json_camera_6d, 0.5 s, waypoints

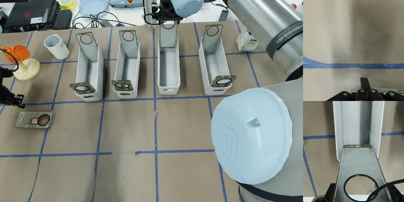R 74 -339 710, 5 18 98, -100 1 4, 78. L -588 21 747, 5 42 91, 100 -4 -3, 0. Camera 693, -5 -41 -91
{"right": {"position": [0.074, -0.339, 0.710], "rotation": [-0.002, 0.984, -0.177, -0.999, 0.006, 0.045], "gripper": 0.078}, "left": {"position": [-0.588, 0.021, 0.747], "rotation": [-0.024, -0.907, 0.421, 0.999, -0.042, -0.033], "gripper": 0.000}}

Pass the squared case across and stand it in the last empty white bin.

{"right": {"position": [0.076, -0.322, 0.747], "rotation": [0.000, 0.985, -0.175, -0.999, 0.008, 0.044], "gripper": 0.088}, "left": {"position": [-0.595, 0.065, 0.746], "rotation": [-0.026, -0.908, 0.419, 0.999, -0.043, -0.032], "gripper": 0.000}}
